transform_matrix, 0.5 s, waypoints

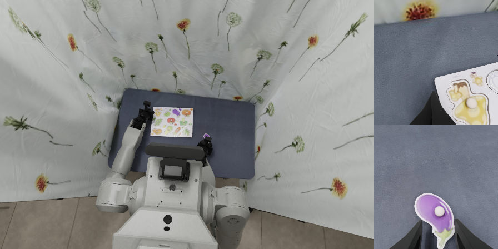R 376 -169 35, 78 -23 -58, -28 -96 0, 36. L 573 248 45, 76 -18 -63, -23 -97 0, 0. Camera 37 -35 1371, 32 1 -95, 8 -100 2
right matrix: 0.556 -0.285 0.781 0.376 -0.162 -0.959 -0.234 -0.169 0.815 0.003 -0.579 0.035; gripper: 0.036
left matrix: 0.615 -0.227 0.755 0.573 -0.139 -0.974 -0.179 0.248 0.776 0.005 -0.631 0.045; gripper: 0.000

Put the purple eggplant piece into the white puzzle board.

right matrix: 0.553 -0.278 0.786 0.400 -0.158 -0.961 -0.228 -0.178 0.818 0.002 -0.575 0.020
